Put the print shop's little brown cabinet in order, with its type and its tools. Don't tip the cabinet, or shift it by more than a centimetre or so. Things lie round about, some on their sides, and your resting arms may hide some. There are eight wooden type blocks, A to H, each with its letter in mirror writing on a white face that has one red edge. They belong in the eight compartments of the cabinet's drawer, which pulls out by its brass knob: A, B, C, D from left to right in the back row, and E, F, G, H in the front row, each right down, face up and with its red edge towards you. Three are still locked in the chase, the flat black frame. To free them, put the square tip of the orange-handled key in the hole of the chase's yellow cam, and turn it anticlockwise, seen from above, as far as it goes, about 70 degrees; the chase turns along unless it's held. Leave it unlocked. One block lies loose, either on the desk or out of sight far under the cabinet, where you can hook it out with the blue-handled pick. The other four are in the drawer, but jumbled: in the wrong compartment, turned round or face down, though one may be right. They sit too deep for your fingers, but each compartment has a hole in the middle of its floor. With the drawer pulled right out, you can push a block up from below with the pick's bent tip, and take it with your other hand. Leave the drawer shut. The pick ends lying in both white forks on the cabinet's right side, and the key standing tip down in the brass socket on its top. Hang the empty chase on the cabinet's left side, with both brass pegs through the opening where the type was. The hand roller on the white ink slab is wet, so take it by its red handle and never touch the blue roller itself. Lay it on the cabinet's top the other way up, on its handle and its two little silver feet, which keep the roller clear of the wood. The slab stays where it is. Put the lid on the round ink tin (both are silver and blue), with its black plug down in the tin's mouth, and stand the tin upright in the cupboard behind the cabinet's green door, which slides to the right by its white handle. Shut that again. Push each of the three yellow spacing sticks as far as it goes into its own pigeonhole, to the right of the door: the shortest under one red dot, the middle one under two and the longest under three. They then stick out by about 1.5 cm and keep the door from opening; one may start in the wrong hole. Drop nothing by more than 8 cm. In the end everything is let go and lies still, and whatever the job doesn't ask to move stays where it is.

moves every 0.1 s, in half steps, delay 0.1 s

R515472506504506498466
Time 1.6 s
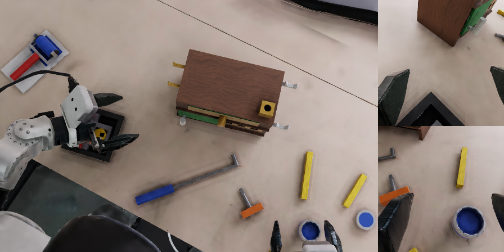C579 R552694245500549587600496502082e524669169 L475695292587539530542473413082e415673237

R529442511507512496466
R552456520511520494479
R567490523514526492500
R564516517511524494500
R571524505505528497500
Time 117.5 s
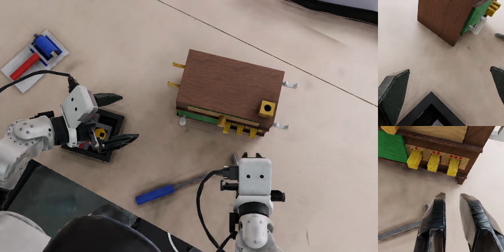C579 R531693274503557582599488504016e550662198 L474695292587539530542474413082e415673237

R492502481487458489500
R495502482488458486500
R497504481488458486500
R498506480487458484500
R503506480487460484500
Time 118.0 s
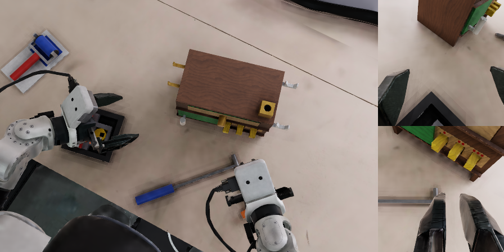C579 R529693271484564575593483534016e554653197 L474695292587539530542474413082e415673237

R502504483487460484500
R506506481487460484500
R504506482487460484500
R505506479487460484500
R506506481487460484500
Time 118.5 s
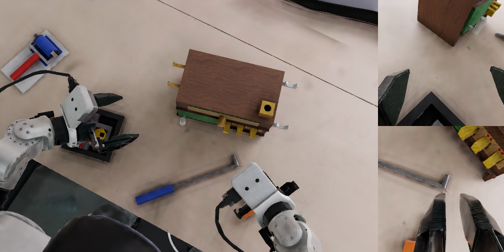C579 R528694267469573561575480563016e556647199 L474695292587539530542474413082e415673237

R507506480487460484500
R507506480486460483500
R509506479486460483500
R509506479486460483500
R511506478487460484500
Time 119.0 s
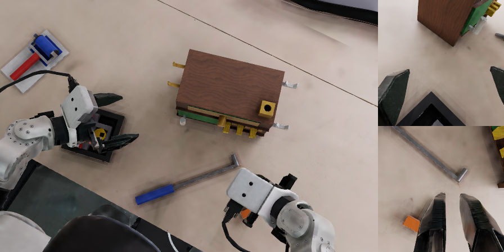C579 R527694262460583540547481586016e557643202 L474695292587539530542474413082e415673237

R510504481487460484500
R508504482487460484500
R507504483489460483500
R507506480487460484500
R507504480487460484500
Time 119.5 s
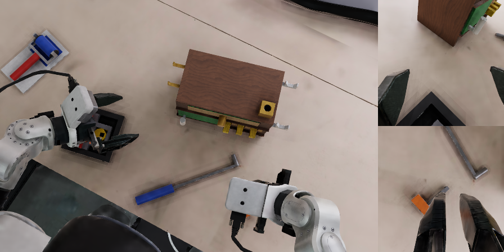C579 R528694258460589522519485597016e557642205 L474695292587539530542474413082e415673237

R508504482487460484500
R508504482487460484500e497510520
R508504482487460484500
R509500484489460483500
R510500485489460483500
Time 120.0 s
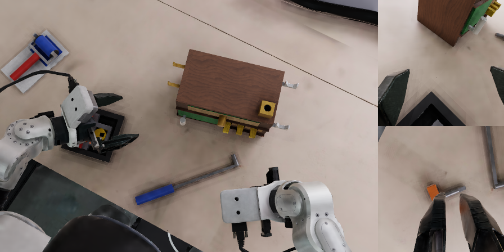C579 R528695254465594501487495599016e557643210 L474695292587539530542474413082e415673237

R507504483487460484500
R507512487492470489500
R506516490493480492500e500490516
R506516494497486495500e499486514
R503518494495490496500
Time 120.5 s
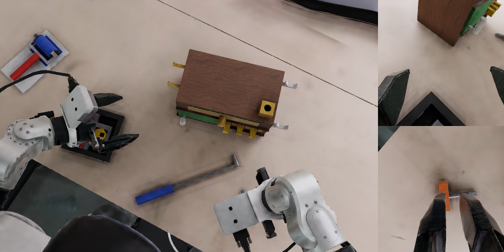C579 R528696251476596487462503592016e557643214 L474695292587539530542474413082e415673237

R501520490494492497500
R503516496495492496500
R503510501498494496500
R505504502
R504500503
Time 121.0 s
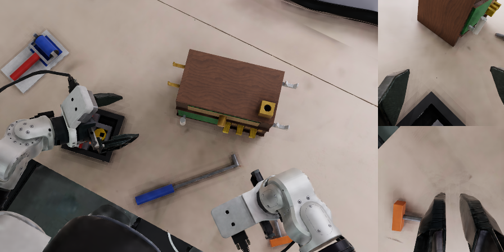C579 R528699249478596483458506590016e556643216 L474695292587539530542474413082e415673237

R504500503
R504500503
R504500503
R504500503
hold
